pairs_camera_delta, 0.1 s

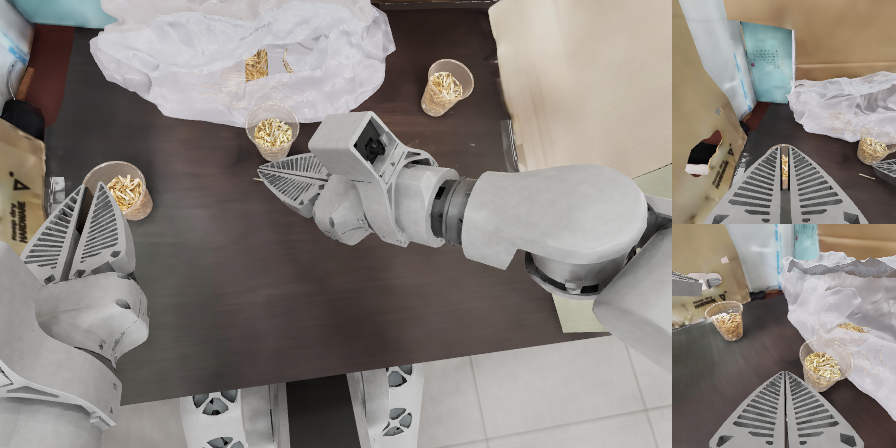R -85 -63 461, -75 -21 63, 48 -83 30, 0. L -233 -23 350, -29 -67 68, 96 -21 20, 8. Camera 478, 13 -27 -95

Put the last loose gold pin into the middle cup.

R: position x=+1 y=+2 z=+0 rotation rx=-0.3 ry=+0.1 rz=+0.5 | L: grip=-1
